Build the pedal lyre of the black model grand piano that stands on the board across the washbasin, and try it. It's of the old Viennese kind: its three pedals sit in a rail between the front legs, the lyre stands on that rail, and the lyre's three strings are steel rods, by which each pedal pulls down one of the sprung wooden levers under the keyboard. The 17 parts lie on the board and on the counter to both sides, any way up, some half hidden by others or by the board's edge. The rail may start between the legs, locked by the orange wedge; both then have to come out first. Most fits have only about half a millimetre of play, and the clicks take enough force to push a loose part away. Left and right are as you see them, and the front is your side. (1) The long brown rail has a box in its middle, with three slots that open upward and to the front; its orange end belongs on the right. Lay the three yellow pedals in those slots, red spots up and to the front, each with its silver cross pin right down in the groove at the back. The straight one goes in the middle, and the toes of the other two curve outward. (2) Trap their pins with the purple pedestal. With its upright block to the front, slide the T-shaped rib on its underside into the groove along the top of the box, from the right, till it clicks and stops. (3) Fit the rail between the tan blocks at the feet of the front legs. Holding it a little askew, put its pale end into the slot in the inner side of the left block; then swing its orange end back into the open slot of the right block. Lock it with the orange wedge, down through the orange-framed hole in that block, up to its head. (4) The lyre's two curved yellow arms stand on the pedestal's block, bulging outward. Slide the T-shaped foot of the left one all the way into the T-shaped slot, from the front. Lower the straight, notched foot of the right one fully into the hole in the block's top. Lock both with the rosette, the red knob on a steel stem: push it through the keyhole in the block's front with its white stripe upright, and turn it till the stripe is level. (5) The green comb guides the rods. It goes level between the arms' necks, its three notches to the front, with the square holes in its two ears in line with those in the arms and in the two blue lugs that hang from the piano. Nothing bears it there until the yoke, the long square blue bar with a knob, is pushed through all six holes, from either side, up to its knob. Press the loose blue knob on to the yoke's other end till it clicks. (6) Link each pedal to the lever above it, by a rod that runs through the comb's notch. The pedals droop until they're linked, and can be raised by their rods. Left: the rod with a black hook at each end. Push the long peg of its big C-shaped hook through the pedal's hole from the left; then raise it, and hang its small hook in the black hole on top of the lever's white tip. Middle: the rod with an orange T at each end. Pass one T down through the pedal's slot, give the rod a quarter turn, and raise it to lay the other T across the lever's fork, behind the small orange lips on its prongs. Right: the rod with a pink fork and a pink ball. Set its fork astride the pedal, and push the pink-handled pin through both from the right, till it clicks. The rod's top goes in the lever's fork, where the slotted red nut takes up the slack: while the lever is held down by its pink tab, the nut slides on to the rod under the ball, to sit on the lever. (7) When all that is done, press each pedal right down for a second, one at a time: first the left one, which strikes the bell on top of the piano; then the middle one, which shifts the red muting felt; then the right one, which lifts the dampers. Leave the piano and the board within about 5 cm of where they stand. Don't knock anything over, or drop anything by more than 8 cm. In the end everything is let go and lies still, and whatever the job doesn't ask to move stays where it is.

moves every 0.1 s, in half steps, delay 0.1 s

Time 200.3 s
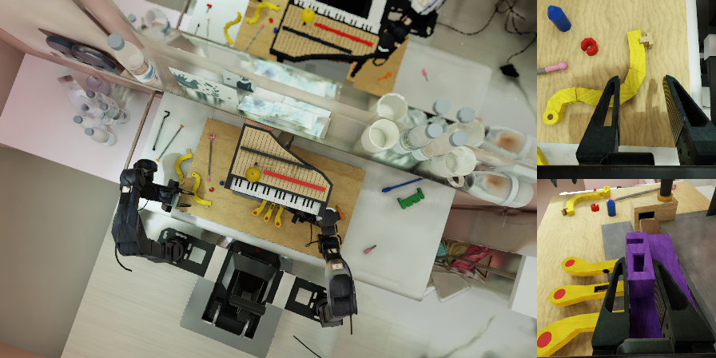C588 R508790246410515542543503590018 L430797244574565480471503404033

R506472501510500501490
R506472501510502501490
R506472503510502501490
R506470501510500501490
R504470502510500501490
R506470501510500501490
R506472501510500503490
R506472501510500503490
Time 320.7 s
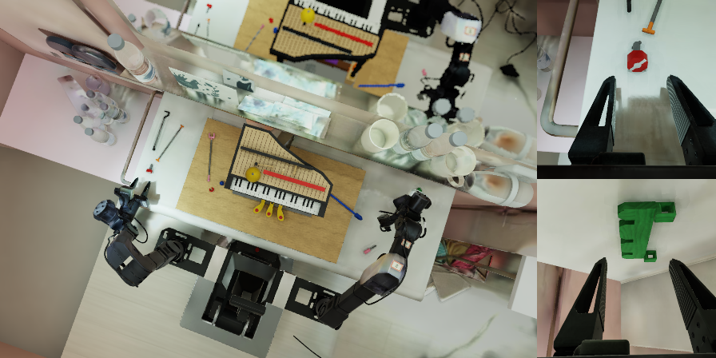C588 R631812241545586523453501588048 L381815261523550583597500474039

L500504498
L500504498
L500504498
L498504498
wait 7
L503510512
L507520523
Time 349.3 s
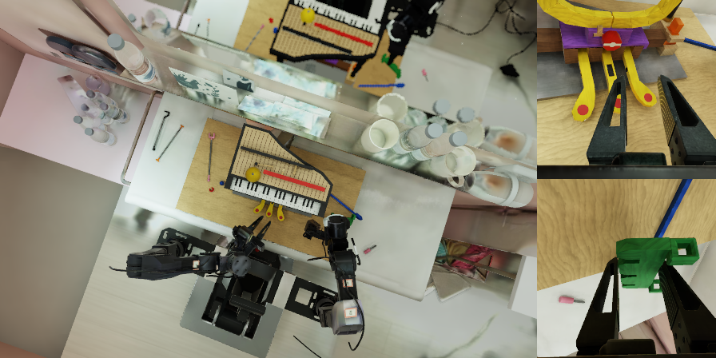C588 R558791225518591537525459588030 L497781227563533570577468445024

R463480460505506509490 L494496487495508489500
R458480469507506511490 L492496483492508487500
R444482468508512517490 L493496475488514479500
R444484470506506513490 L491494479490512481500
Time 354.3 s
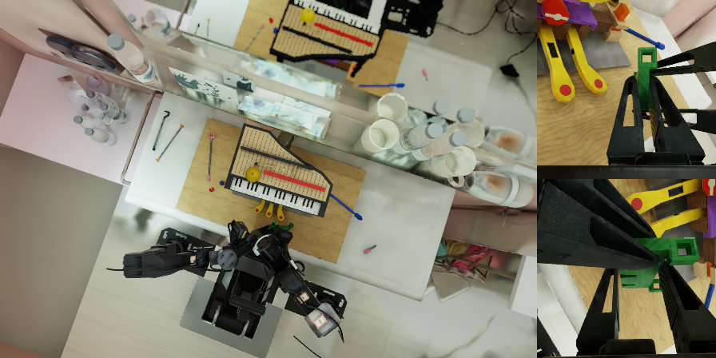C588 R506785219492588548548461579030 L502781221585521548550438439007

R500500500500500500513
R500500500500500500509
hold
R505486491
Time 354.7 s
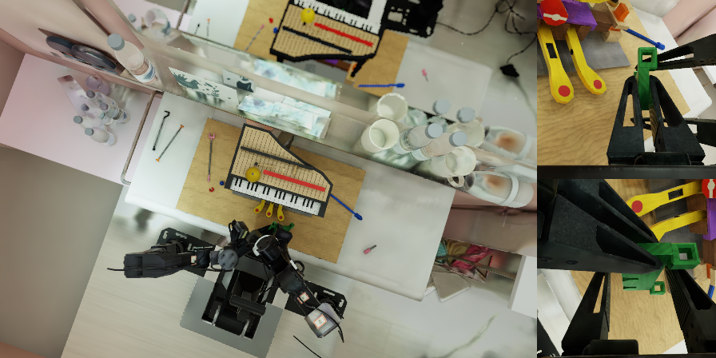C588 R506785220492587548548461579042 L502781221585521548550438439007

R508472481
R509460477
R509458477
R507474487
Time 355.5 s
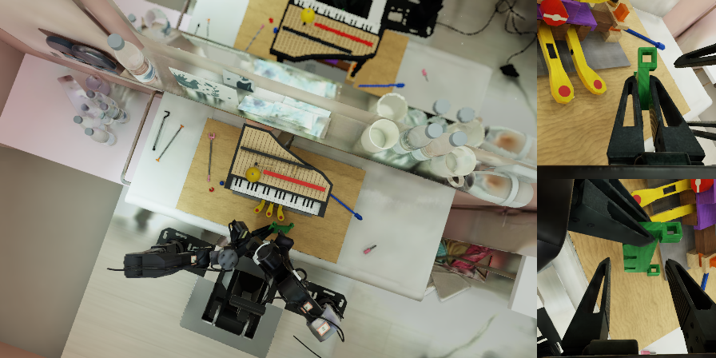C588 R506778215491587548548462579042 L502781221585521548550438439007

R506500499
R506498499
R506500499
R506502499
R506502499
R506502499
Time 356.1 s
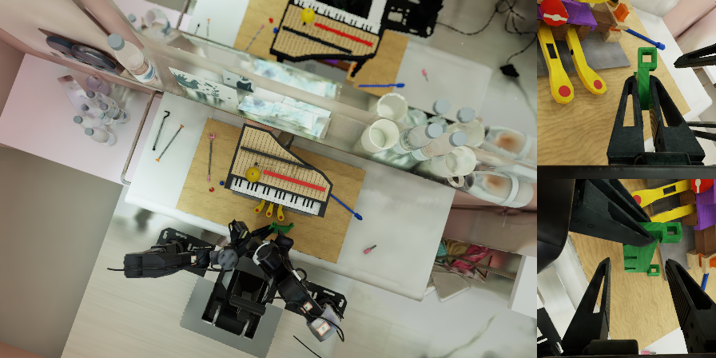C588 R506778215490587548548462579042 L502781221585521548550438439007

R506500497
R506500497
R506500499
R508500499
R508502499
R508502499
R508500499
R506498499
R506498499
R506500499
R508500499
R508500499
R506500499
R506500499
R510500501498506504492 L499498506495500495494
R515500504497512510492 L497496510489498491494
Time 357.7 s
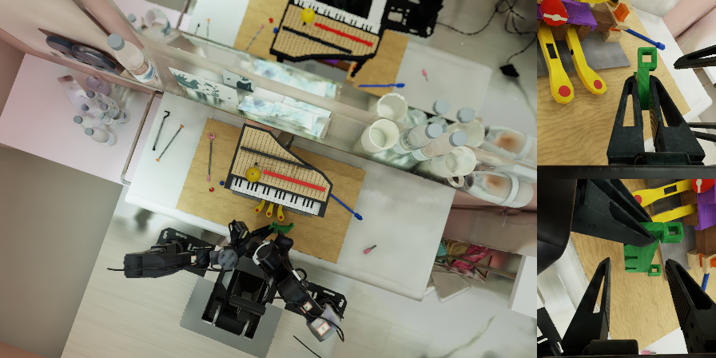C588 R506778215490587548548462579041 L502781221585521547549438439007

R529502505494522515495 L493492523480494484493
R539502506490530519500 L491488527475494479493
R545502505490532521500 L490486533473494475493
R545502505490532521500 L488482534473494473493
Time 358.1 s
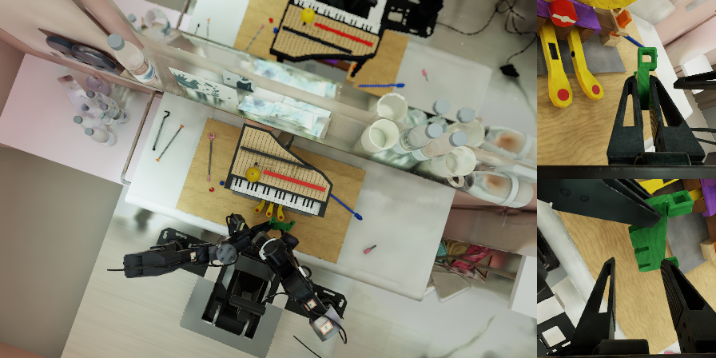C588 R510780216486589544566475571035 L502780225587518546541422453007

R546500501490534519500 L484480534475494475493
R546500501490534519500 L484480532475494475493
R542500499490532521500 L482478532475494473493
R542500499492532521500 L482480532475496473493
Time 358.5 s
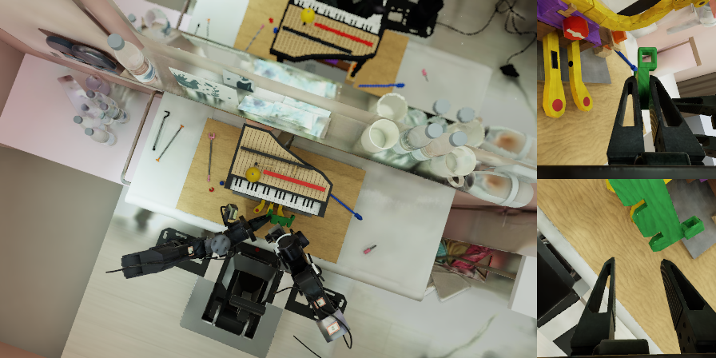C588 R515781216482590540581490558035 L500777231588512547530410468007

R544500497492534519500 L479480531473496473493
R544500495490534519500 L479478531475496473493
R541500493490532521500 L477476529475498473493
R542502495490534521500 L475476531475498473493
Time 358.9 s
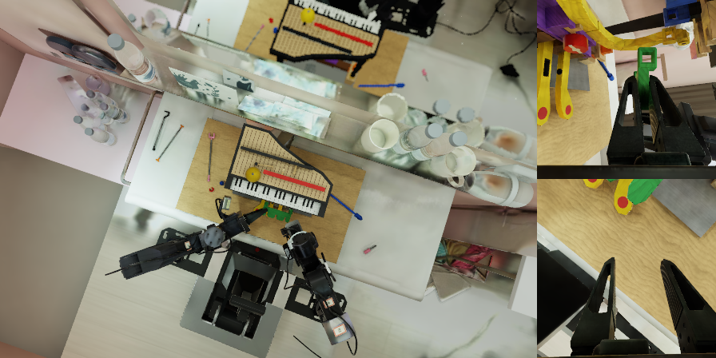C588 R521782216477590538592507539035 L497774237589505546512402487007

R541502493490534519500 L479470529481498478493
R539500491492532519500 L485466526486498484493
R538502494490532519500 L492468517493498491493
R538504494488532520500 L497470512
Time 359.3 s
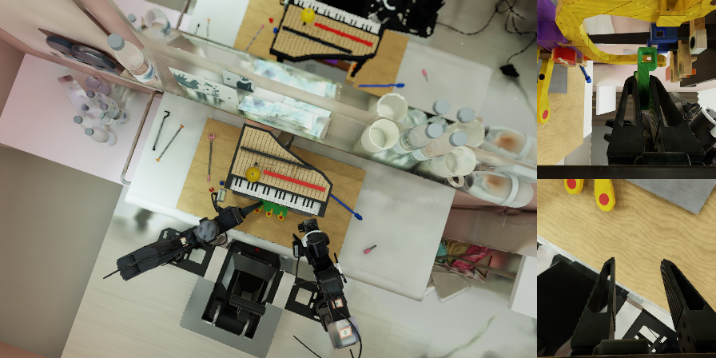C588 R527783215471588537596526514035 L493768242588500547499400501007

R538512502484532518500 L500480504
R537520508480532516500 L498488502
R538524512480532516500 L498494500
R538528512478532517500 L498494500
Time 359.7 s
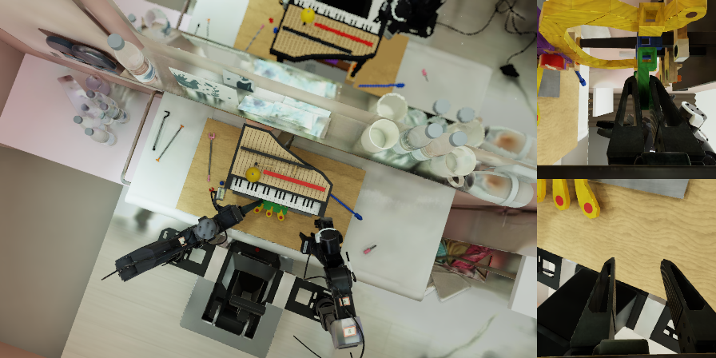C588 R532785216466588534592539491035 L494767243588499547499400500007

R540526513478532517500 L498494500
R540522513480532516500 L498494498
R540522513478532517500 L498494498
R540522511478532519500 L498494498
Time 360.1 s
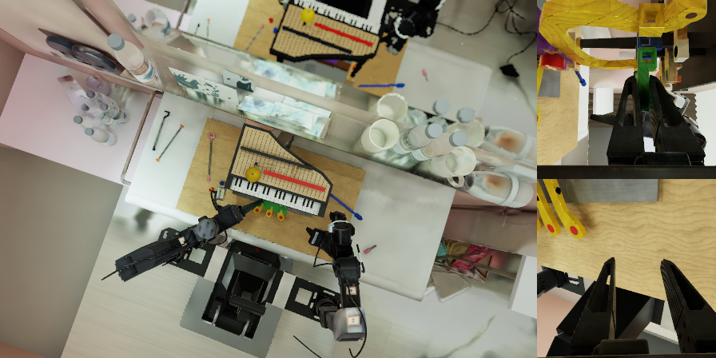C588 R538789219461587530581548467035 L494767243588499547499400500007

R540522511480532518500 L498496500
R541522509480532516500 L498496498
R541520507480532516500 L498496500
R541520507478532519500 L498496500
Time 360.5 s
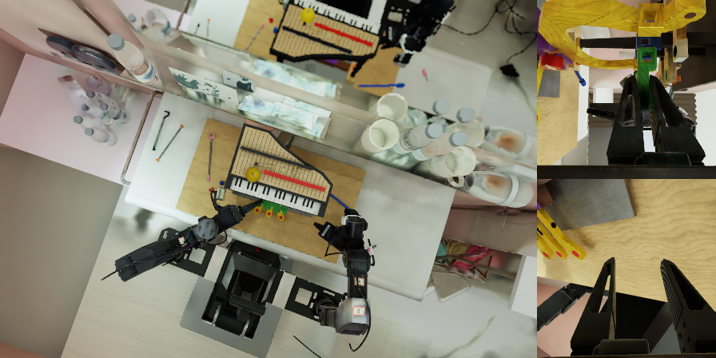C588 R544792222455585529565553445035 L493766243588499547499400500007

R541520505478532521500 L498496500
R543520507478532521500 L498496500
R543518505480532518500
R543518505480532518500
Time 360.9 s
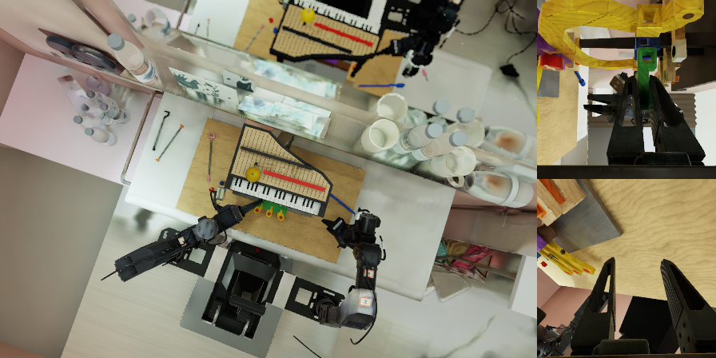C588 R549794223449582528546553429035 L493766243588499547499400500007

R543516503480530520500
R545516503480532520500
R545516503480532520500
R545512503482530522500
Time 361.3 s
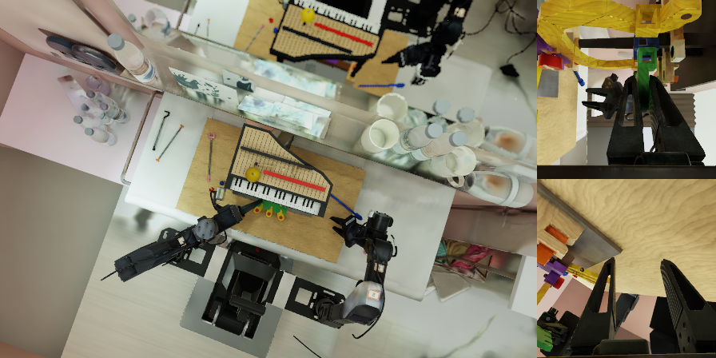C588 R556796225444577530522549416035 L493766243588499547498400501008

R546514501482532522500
R548514500480532522500
R546512501482530522500
R546514499482530522500
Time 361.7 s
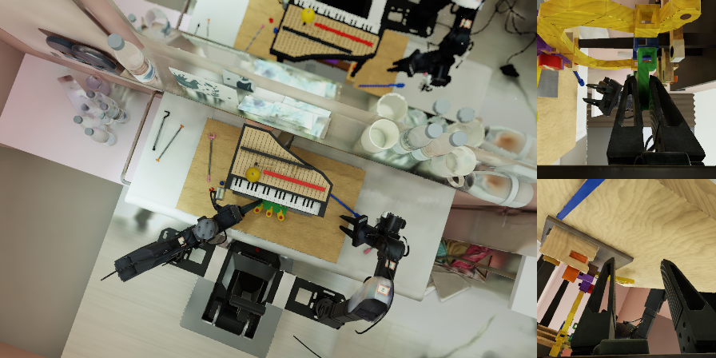C588 R564798226437570534494539408035 L493766243588499547498400501008

R548510498483532524500
R548510496483532524500
R550510496483530524500
R550510494485530524500
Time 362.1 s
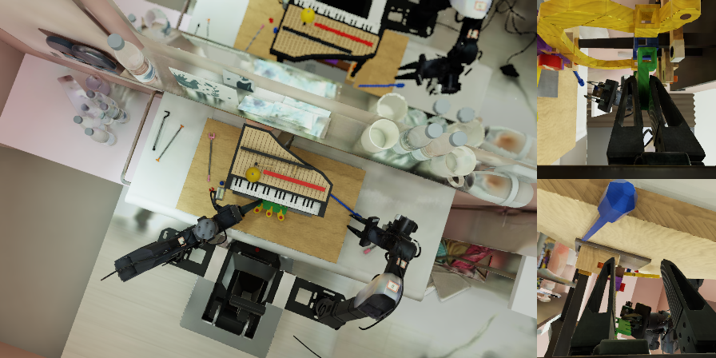C588 R571799227434564540472529408035 L493766243588499547498400501008

R552510494483530526500
R547508492485528524500
R534510494490520515500
R528506495493516511500
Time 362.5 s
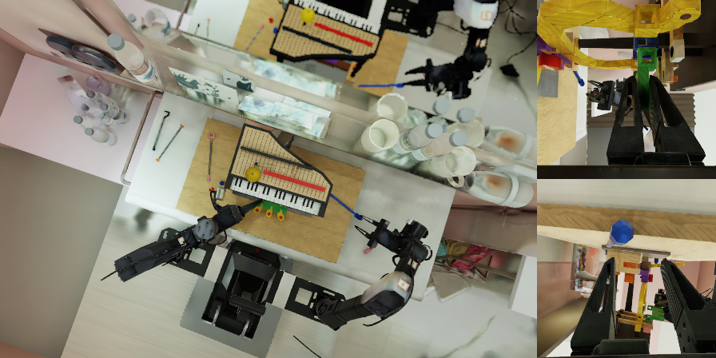C588 R580800226433556548451514414035 L493766243588499547498400501008

R525504493493514513500
R527504493493514513500
R523506493491514511500
R517504494493510509500
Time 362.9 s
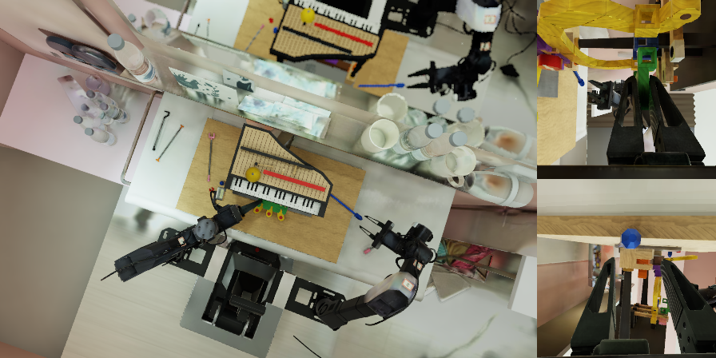C588 R584800226433553551444508418035 L493766243588499547498400501008

R517502494495508509500
R519502494495510509500
R519502494493510509500
R513500494496506504500
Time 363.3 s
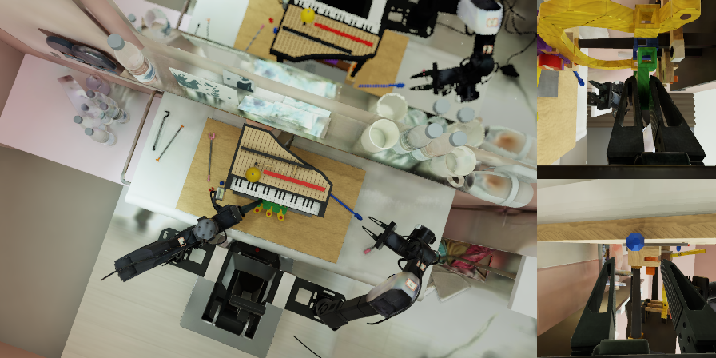C588 R586800226432551553439503421035 L493766243588499547498400501008

R508502497
R504500498
R504500496
R504500496
R504500496
R504500496
R504500498
hold
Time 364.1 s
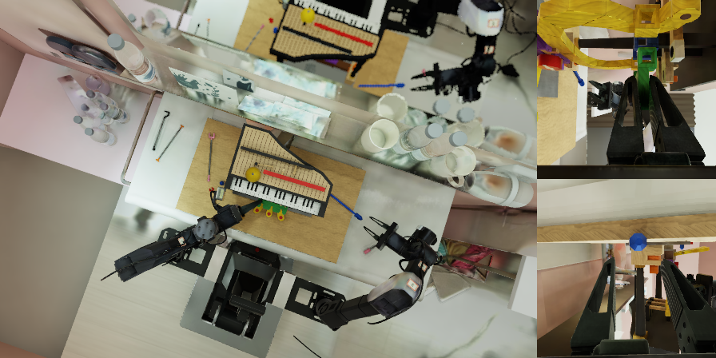C588 R587801225433550554438502421035 L493766243588499547498400501008

hold
R489506505
R477510513
R470512516
R469508514
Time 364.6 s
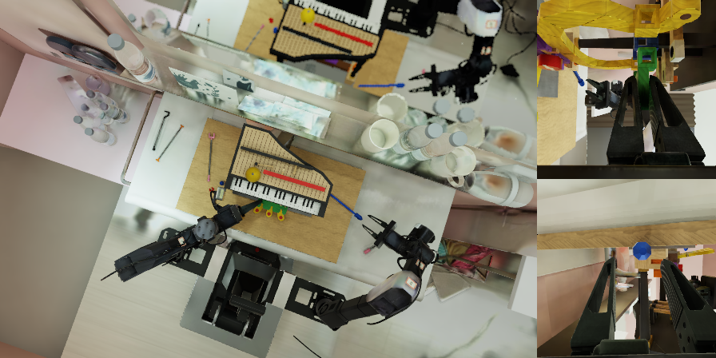C588 R585803228433550554437500422035 L493766243588499547498400501008

R475506509
R484502504500498498500
R486502504
R489502505
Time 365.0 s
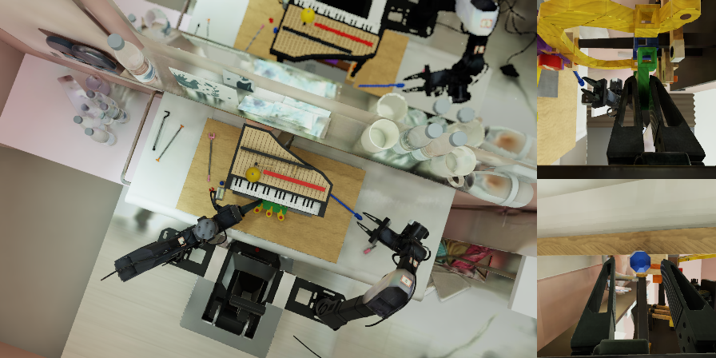C588 R582805230433550554437500422035 L493766243588499547498400501008

R487504508
R491502505
R490502503
R488502503
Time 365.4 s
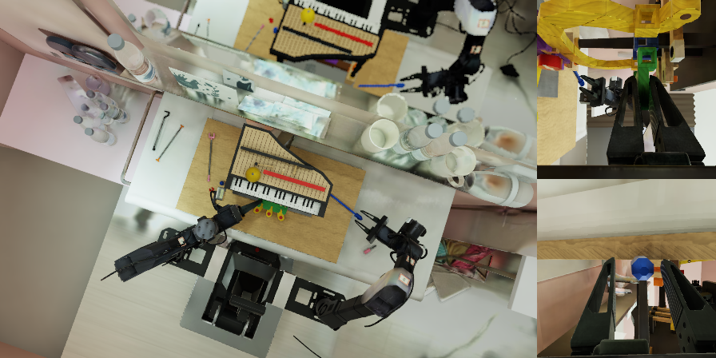C588 R581806231433550554437500422035 L493766243588499547498400501008

R490500503502500498473
R494498501502500498473
R498496498500500498485
R500496498500500498492
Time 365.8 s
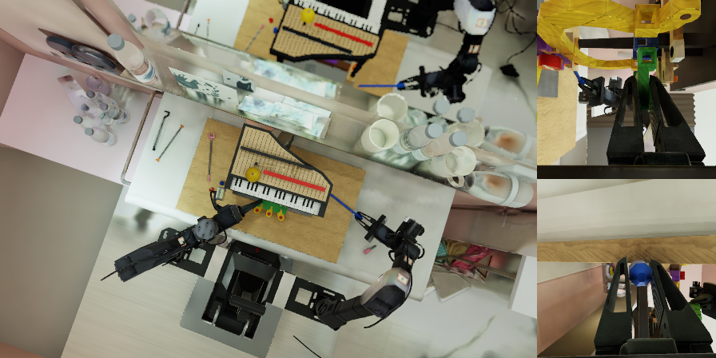C588 R580806231433550554437501422016 L493766243588499547498400501008

R500498498500500498492
R498498498500500498492
hold
hold
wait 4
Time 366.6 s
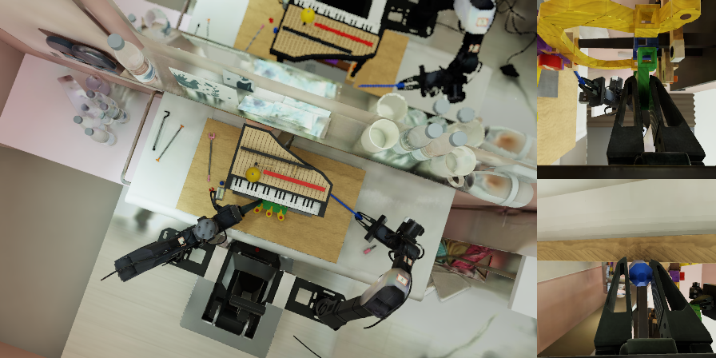C588 R579806231433551554437501422016 L493766243588499547498400501008

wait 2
R502488500
R502476500
R504458504508500497490
R507446505513500494490
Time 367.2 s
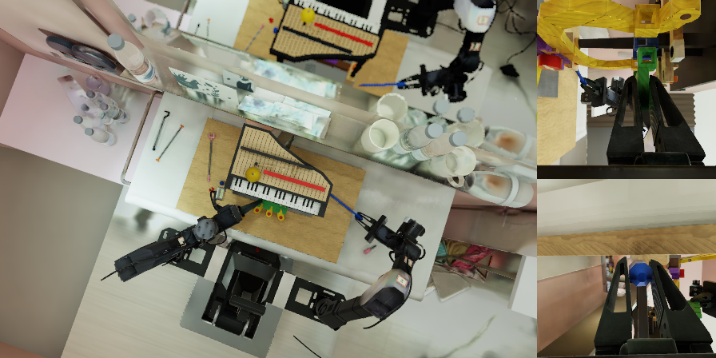C588 R579802231434551555437502422016 L493766243588499547498400501008

R509452507523500489490
R509460511531500486490
R507464509534500482490
R503462506536498482490
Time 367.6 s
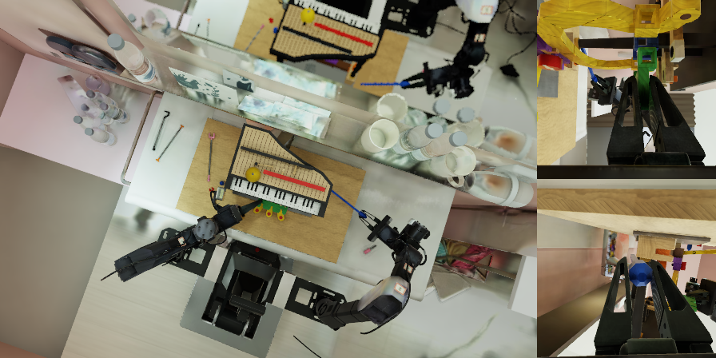C588 R581796234437547562439519423016 L493766243588499547498400501008

R500456502536498482490
R500456500536498482490
R500454496536498480490
R497454494536498480490
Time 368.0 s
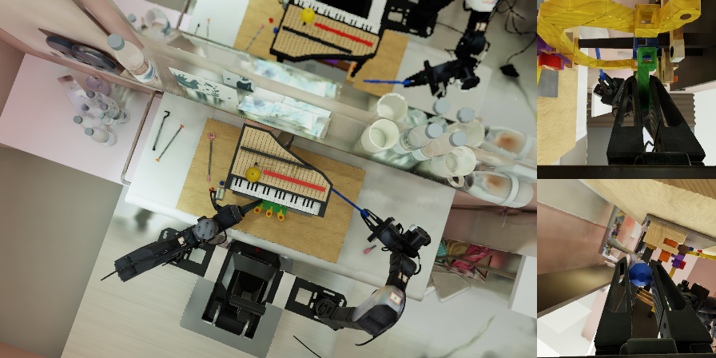C588 R581789235441538571444544430016 L493766243588499547498400501008

R493450491536496480490
R490450487536496480490
R488452483536496480490
R488452481534496480490
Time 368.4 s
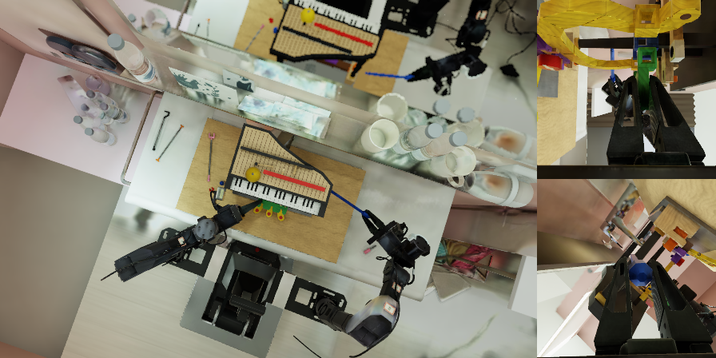C588 R579779234444527578455570444016 L493766243588499547498400501008

R482458488534492478490
R481462496534490478490
R481476506532490480490
R480484514532488480490
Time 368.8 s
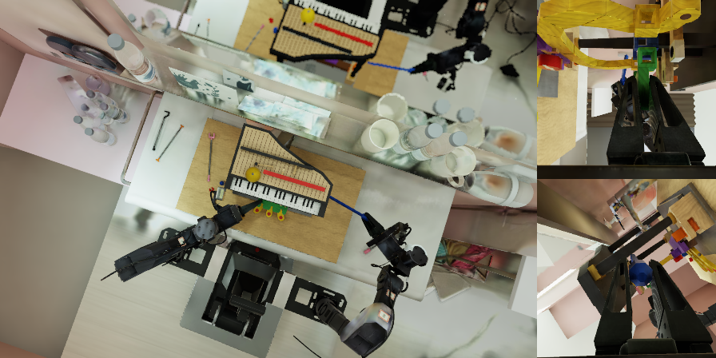C588 R576772233443516580469587460016 L493766243588499547498400501008

R478488515530486480490
R477488513530486480490
R475490511530488482490
R473492507530488482490
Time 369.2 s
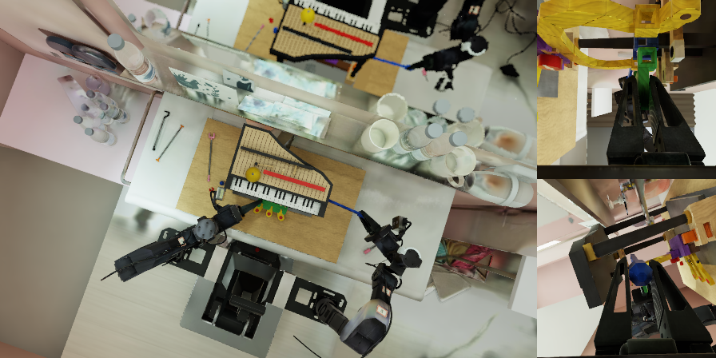C588 R572768235438508578484596477016 L493766243588499547498400501008

R470492503528486483490
R472494501526488483490
R482498502517494490490
R484502502507496495490
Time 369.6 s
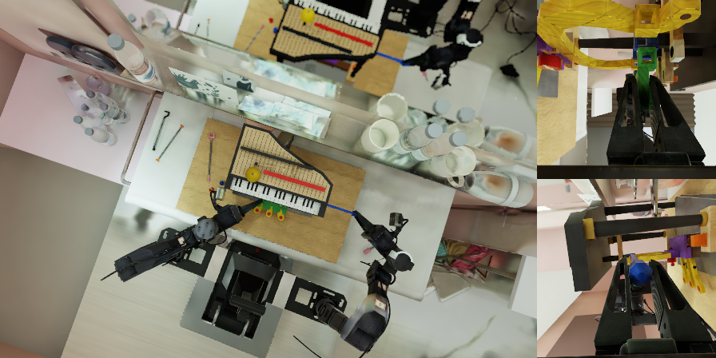C588 R566765235433501574497600496016 L493766243588499547498400501008

R482502504506498497490
R482500504506498497490
R484500504
R488500503502498498490
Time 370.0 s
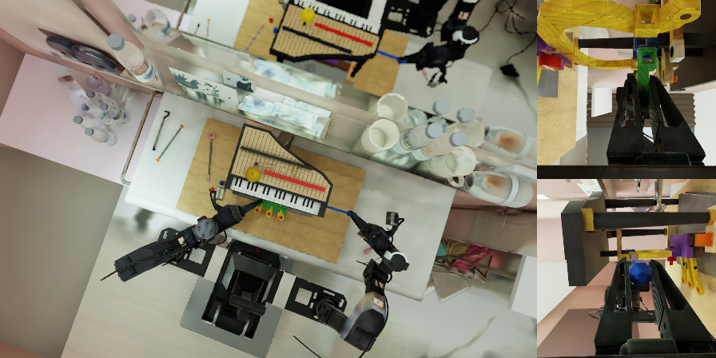C588 R563765235431499573499600501016 L493766243588499547498400501008

R488502503
R489504505
R487502506
R492502503
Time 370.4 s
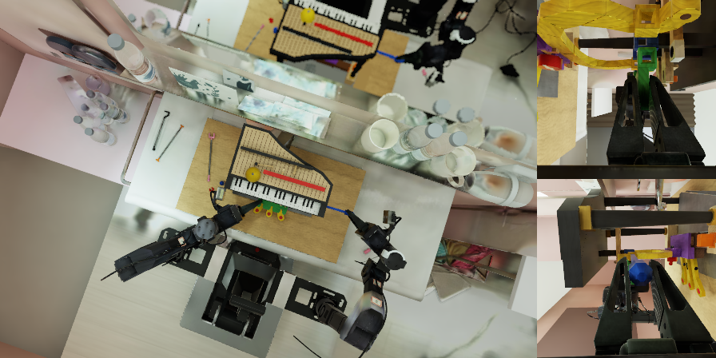C588 R561765236431499572500600502016 L493766243588499547498400501008

hold
hold
hold
L502502502
L505504505
